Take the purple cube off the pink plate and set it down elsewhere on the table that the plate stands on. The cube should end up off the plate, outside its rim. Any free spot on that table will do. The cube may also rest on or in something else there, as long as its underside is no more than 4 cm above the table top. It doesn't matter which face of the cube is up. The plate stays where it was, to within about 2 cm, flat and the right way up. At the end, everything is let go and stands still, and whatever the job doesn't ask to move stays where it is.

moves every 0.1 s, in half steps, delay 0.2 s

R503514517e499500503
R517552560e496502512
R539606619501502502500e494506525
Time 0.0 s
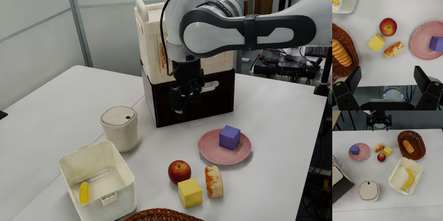C534 R508632439501600497553502585089e613573386

R573664681502504503500e494508539
R567638649e497506533
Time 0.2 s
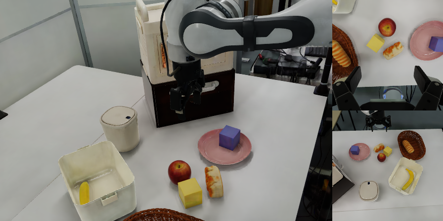C534 R509635442502600497554502584089e612573387

R597660659e499508536
R621668653504500502500e503508536
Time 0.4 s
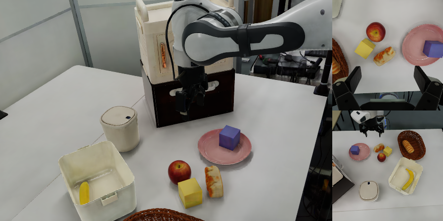C534 R513646455501600497556502583089e611574389

R648678653505502504500e509506537
R618632606e509504525
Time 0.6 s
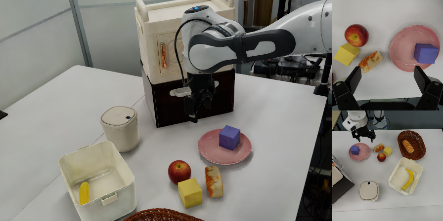C534 R522661470501600497557501582089e611575394

R609610580e510502520
R572572544505498504500e510500508
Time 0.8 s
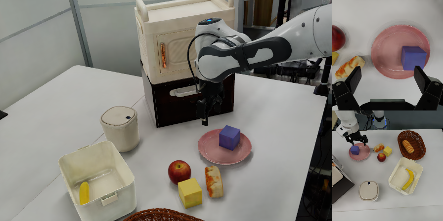C534 R531671480502600498558501582089e611576396

R542540521503496505500e510498501
R521520508503496505500
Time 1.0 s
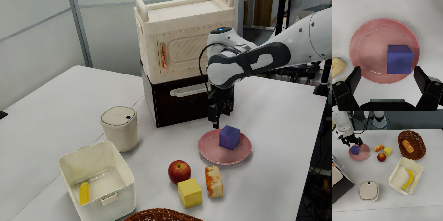C534 R539680486502600498559500581089e611576398

R506504501
hold
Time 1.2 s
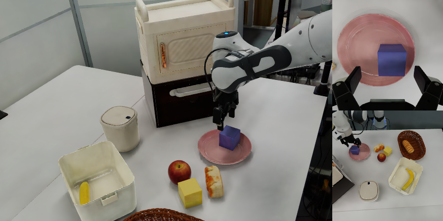C534 R543683488502600499559500581089e611577399

hold
hold
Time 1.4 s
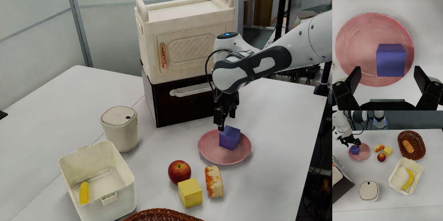C534 R543684488502600499558499581089e611577399

R502498496
R504496495
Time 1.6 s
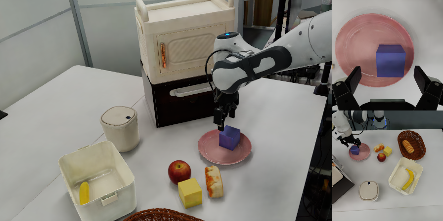C534 R543684489501600500558499582089e611577399

R504496495
R502496496
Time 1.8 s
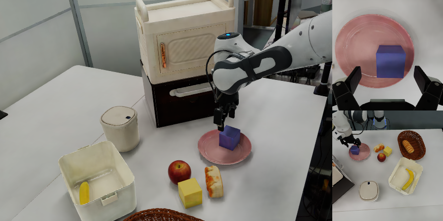C534 R543684488501600500557500582089e611576398

hold
hold
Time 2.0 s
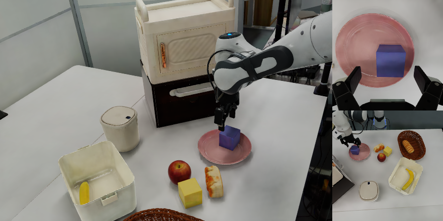C534 R543683488500600500557500582089e612576398

hold
hold
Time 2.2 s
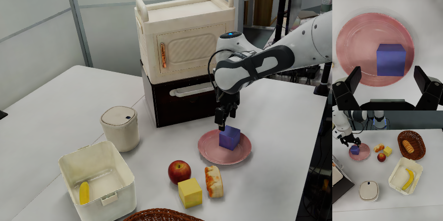C534 R543683488500600500557500582089e612576398

hold
R507516503
R517530504499502498500
R517552504
R515566505
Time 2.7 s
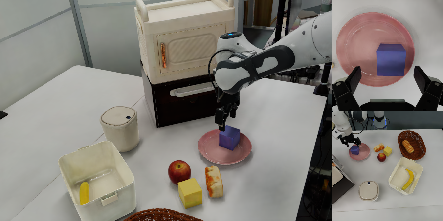C534 R544684488500600500557500582089e612576398

R506570506
R501568506
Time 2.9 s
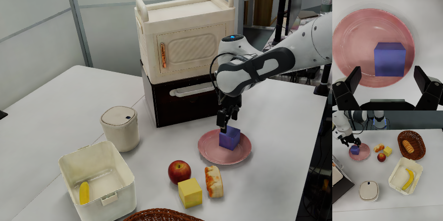C534 R545687488500600500558500582089e612576398

R500556507
R498546508
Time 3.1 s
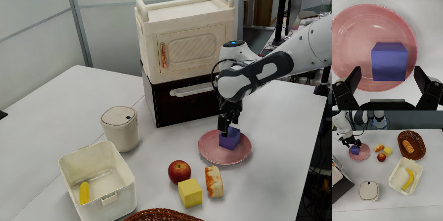C534 R546692487500600500558500582089e611577399

R498530508
R498520508
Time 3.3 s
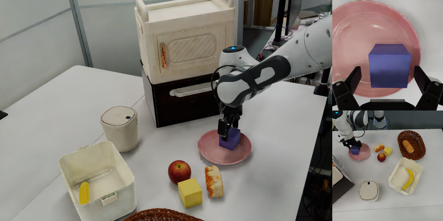C534 R546696487500600500558500582089e610577400

R498512508
R498508508
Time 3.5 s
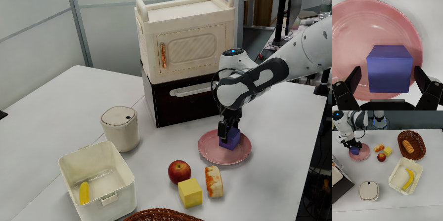C534 R546698487500600500558500582089e609578401

R498508508500502500460
R500508507500502500460
